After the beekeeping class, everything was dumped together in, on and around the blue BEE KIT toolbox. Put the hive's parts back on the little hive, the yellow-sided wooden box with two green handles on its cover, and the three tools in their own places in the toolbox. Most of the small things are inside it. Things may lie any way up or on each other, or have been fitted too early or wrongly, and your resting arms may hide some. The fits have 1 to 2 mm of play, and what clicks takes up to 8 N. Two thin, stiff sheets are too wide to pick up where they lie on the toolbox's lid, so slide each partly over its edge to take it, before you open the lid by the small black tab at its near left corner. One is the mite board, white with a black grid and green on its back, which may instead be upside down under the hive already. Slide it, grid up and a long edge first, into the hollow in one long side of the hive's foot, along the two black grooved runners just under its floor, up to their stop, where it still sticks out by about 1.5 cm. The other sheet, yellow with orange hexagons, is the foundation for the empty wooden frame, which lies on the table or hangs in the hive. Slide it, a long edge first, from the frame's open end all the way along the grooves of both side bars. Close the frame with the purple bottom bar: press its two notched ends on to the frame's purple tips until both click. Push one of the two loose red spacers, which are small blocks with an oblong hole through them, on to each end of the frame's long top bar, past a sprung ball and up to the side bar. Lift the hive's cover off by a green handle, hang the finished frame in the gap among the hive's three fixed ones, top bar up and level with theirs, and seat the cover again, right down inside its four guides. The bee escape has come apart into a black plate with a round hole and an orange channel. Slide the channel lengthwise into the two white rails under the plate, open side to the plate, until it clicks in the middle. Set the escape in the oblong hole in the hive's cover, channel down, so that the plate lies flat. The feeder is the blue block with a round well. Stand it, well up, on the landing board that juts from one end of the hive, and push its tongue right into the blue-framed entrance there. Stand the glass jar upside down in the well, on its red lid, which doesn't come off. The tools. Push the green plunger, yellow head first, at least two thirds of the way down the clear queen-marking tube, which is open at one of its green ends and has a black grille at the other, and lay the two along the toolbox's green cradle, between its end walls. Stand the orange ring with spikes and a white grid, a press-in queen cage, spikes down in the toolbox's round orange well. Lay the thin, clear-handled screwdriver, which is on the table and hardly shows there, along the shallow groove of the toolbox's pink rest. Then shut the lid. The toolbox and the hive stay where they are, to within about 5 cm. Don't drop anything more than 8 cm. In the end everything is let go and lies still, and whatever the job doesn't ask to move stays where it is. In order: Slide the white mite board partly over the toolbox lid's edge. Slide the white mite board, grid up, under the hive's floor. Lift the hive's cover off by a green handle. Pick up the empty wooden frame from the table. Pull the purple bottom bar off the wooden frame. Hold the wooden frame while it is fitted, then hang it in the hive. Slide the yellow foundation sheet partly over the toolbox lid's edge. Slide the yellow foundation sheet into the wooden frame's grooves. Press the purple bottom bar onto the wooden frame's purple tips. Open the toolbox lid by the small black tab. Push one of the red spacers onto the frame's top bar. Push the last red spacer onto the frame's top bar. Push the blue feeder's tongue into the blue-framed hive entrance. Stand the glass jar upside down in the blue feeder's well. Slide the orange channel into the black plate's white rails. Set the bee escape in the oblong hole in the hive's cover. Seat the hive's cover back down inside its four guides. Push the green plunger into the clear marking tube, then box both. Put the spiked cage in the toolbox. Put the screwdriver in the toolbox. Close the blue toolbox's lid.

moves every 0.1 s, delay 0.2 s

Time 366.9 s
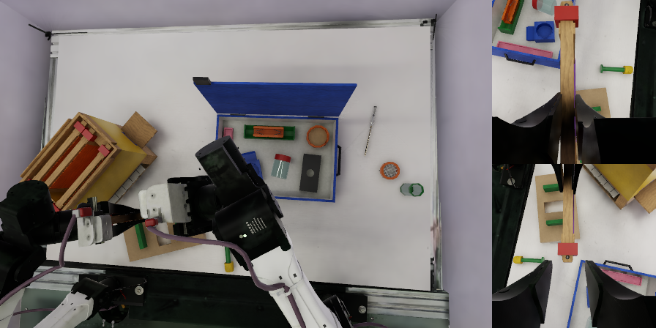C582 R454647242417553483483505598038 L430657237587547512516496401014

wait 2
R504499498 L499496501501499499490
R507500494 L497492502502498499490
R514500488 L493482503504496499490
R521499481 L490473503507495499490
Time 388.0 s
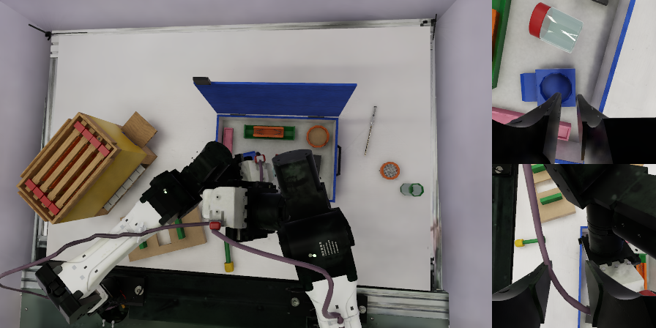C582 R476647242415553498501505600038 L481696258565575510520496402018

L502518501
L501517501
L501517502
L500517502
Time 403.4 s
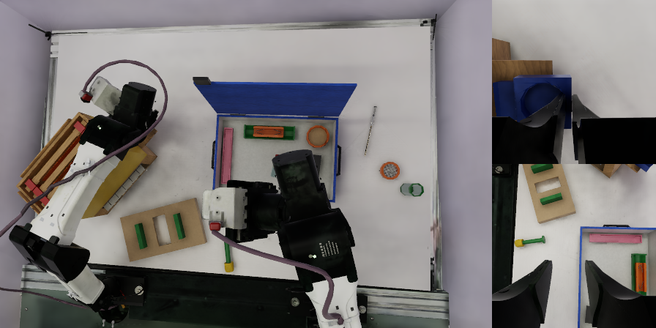C582 R476647242415553498501505600038 L406700301458578547565489576008

hold
L498500499
L497500499
L496500498
L495500497
L496500496499501501493
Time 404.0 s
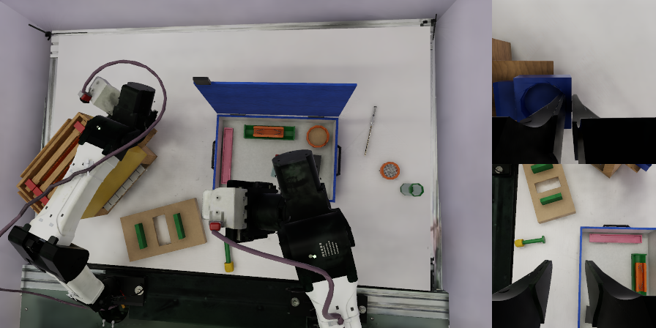C582 R476647242415553498501505600038 L406700301458578547564489576008

L496501495
L497501495
L497501495
L497501497
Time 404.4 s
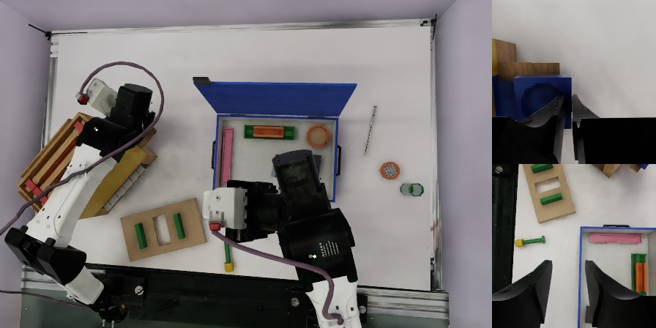C582 R476647242415553498501505600038 L405700300458578547564489576008

L498501499
hold
hold
hold
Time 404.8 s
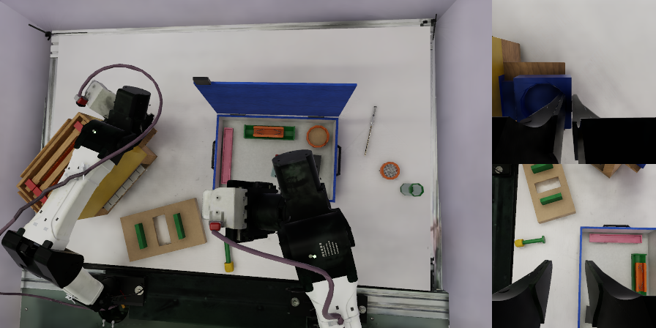C582 R476647242415553498501505600038 L404700299458578547564490576008

L500500500499501501516
L500501500499501501516
L501498500499500501514
L501495500
L502491501
L502487502498500502500
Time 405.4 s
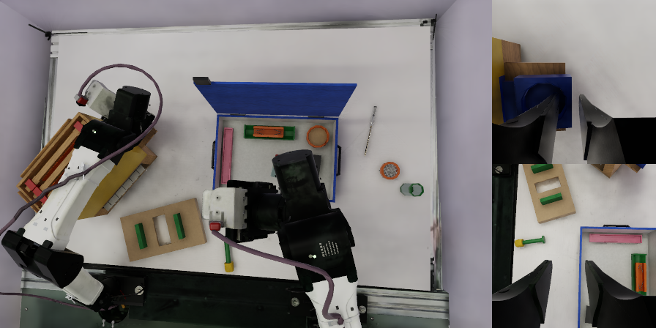C582 R476647242415553498501505600038 L404700299458578546565490575023

L503484502497500503500
L504485501495500504500
L506490499492500505500
L507495497489500507500
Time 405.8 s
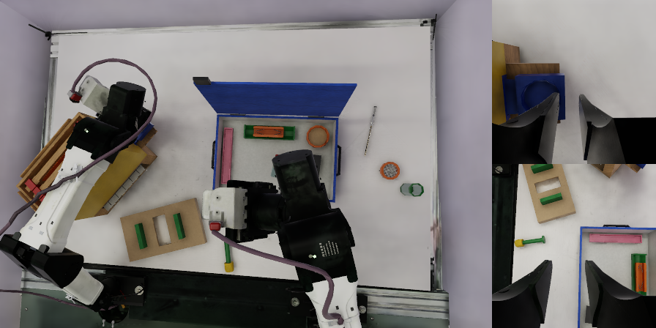C582 R476647242415553498501505600038 L404693300459577549565487575023

L504505494489499507500
L502511490490499507500
L499517487491499507500
L499516491493499506500
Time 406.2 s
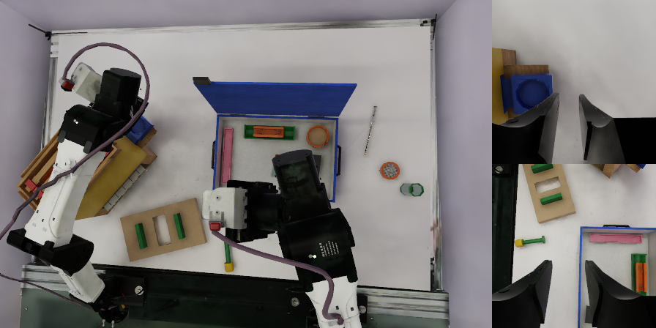C582 R476647242415553498501505600038 L406686303458577547565489575023

L500515496496499505500
L501514498497499504500
L502513499497499504500
L501509499498499502500
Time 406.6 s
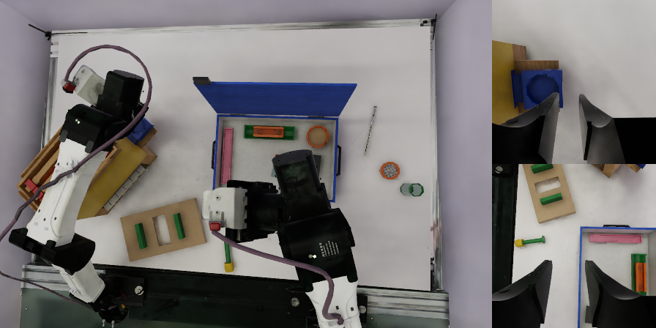C582 R476647242415553498501505600038 L405687301456578544566495575023

L500503500
L499498500
L499495501
L499495501
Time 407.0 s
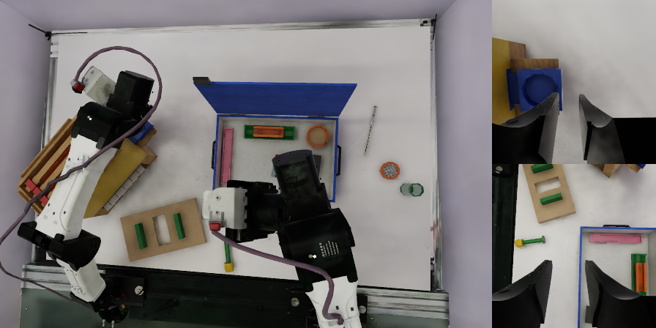C582 R476647242415553498501505600038 L406691300454578542565498576023

L499496501
L499496501
L500497500
L501497500
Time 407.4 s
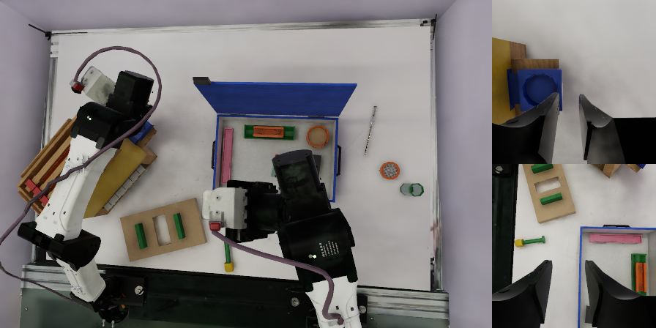C582 R476647242415553498501505600038 L406691301453578542565498576023

L501497500
L500497500
R502499497502501500540 L503494502502502500540
R504499494504502500540 L507490504503503500540
R509496487508505500531 L515482507506506500537
R515492481511507499500 L521474510509508500509
R520489481515510498500 L529467510511511500506
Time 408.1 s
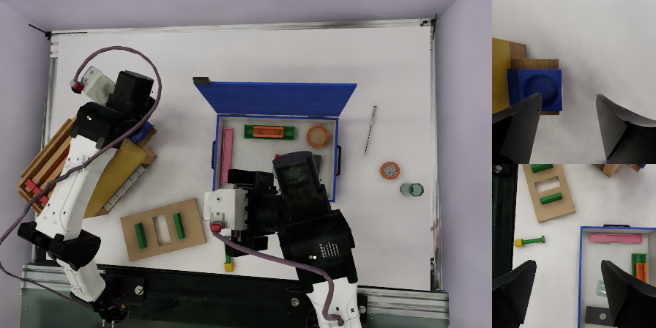C582 R477647241415553499501504600077 L406690301454578542565498576063

R522489486517512498500 L534460509513512499500
R519494495513512498500 L528461508513510499500
R519497504512512497500 L526456503513510499500
R520498512512513497500 L524453499513511499500
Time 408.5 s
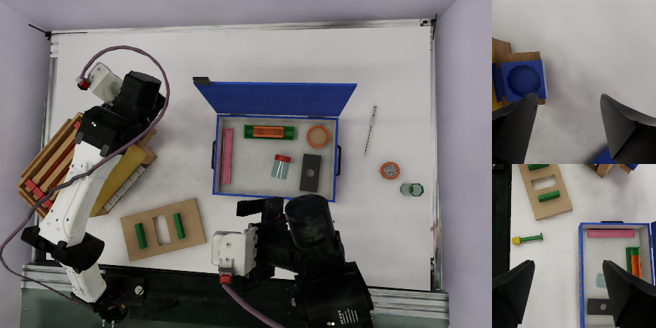C582 R481644232415552511506490599080 L414685302458575551571492570070

R522500514512514497500 L525453495513511499500
R523498516513514497500 L527454489512512499500
R523493519515514497500 L527457485511512500500
R523493523515514497500 L527461483510513500500
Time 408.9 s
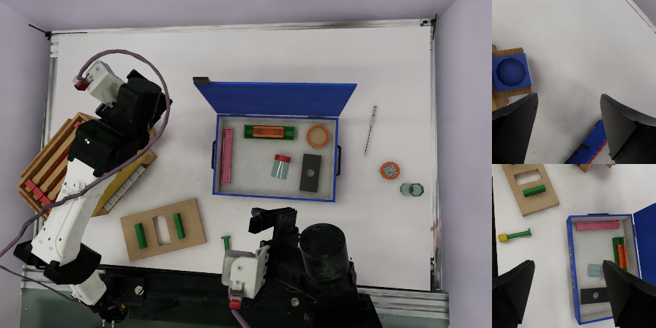C582 R486643231417551524514478597080 L422673301465570563577483561070

R518497522511511498500 L519473488507510501500
R520496524512512498500 L523479488506511501500
R522494526514513498500 L529483487505512501500
R523494525514513497500 L530488487504512501500
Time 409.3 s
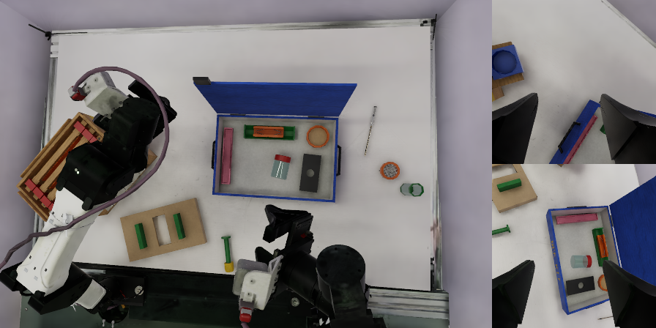C582 R491640234421548537523466591080 L429661295474565572583477551070

R524491525516513497500 L538495486503515501500
R524489526517513497500 L541501488502515501500
R524491527517513497500 L541506491501515501500
R524490527517513497500 L545512492500516501500
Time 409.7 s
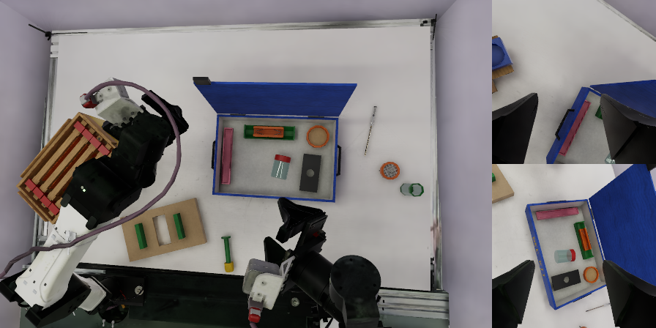C582 R496639238425544550530456585080 L438659290481563576588477541070

R524489527517513497500 L547519492498517501500
R525488527517513497500 L550527492496517502500
R521489523515511497500 L542527495496515501500
R521488523515511497500 L544533495495515502500
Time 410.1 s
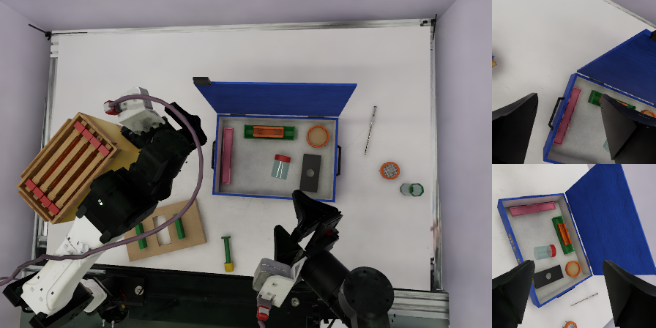C582 R501638242431538562537445575080 L448659286490561578593478530070

R522487523516511497500 L545534494495515501500
R525487525517513497500 L549535492495516502500
R523488522514511498500 L544532492496515501500
R523486522515512498500 L545533493496515500500
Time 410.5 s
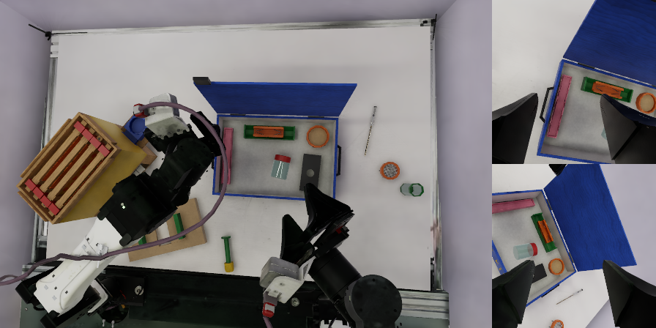C582 R506636246436531570541437566080 L458664283497563577596480520070

R524485523516512498500 L546531494497515499500
R526486523517514498500 L549535494497515499500
R522486519514512498500 L542534495496513499500
R524483520516513498500 L543535495496513498500
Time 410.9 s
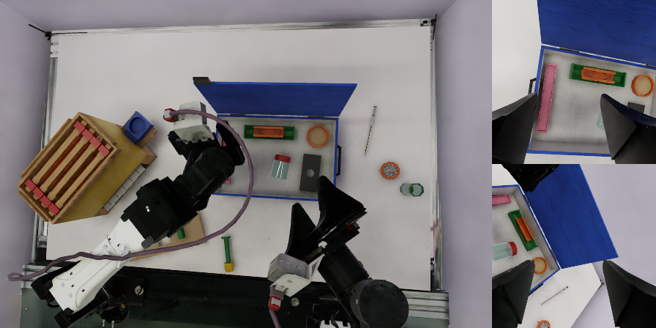C582 R510635250442524578544429555080 L468670280504565576598482510070

R527481522518514498500 L544532497497514496500
R529484522518514498500 L544529498498513496500
R524485518514512499500 L549533496498515495500
R517484513510509499500 L552536494497515495500
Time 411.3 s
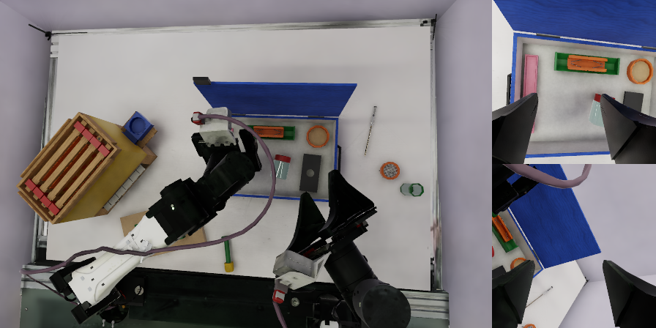C582 R515634254448516584547423544080 L477678278511567573598482502070

R512485508508507500500 L543528496498513495500
R511490507505506500500 L541526496499512495500
R511492506504506500500 L538523496499512495500
R510494506503506500500 L533518498500510495500
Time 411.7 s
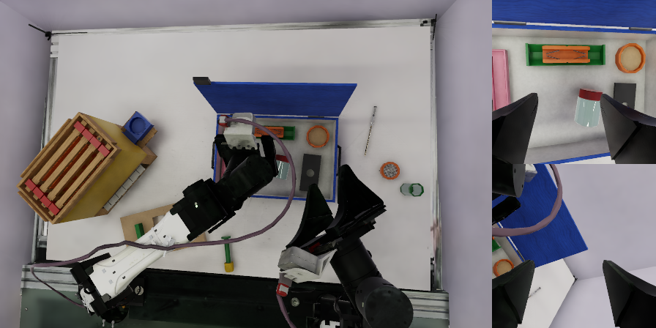C582 R517631256451510587547420536080 L486686276519569570598481493070

R509496505502505500500 L532520496499510495500
R507498504501504500500 L530520496499510496500
R504500503 L528518496499509496500
R502502502 L526519496499509497500
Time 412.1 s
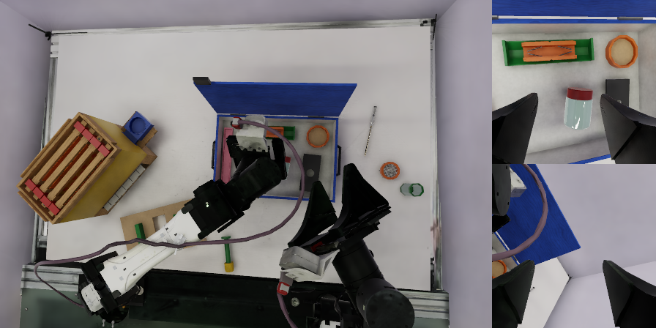C582 R519630257454507589548418532080 L492690275524569569597478488070

R500502501 L524519496499508497500
R499502501 L522516497499507496500
R499502500 L519516498500507496500
R498502500 L517518498500506497500
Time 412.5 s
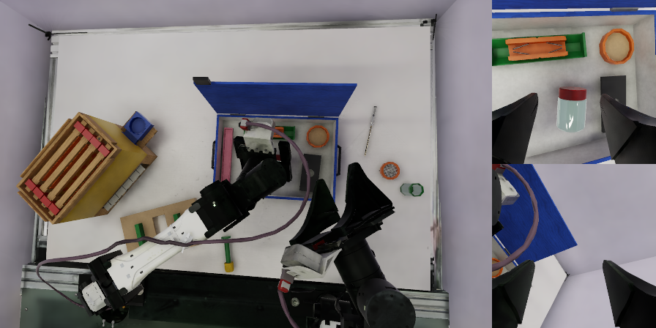C582 R520629258456507590549418530080 L495693274527569567596477485070

R498501499 L515519498499506498500
L513520497499506499500
L513520497499505499500
L512521496498505500500
